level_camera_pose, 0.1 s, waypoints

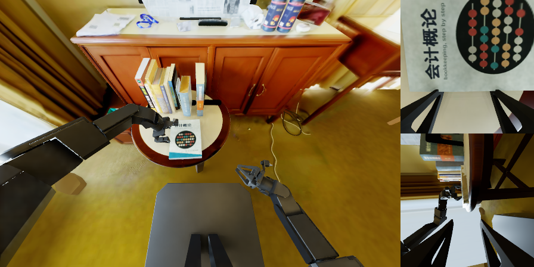R 183 530 114, -81 14 58, 11 99 -8, 50. L -170 547 304, 32 95 3, 6 0 -100, 89. Base. Camera 565, 1 87 49, 100 -1 0
R546633279419514558511599492050 L458637326532595503506500400089 B500500500

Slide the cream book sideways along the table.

R546633279420515558511599491050 L460637326532595503511500401090
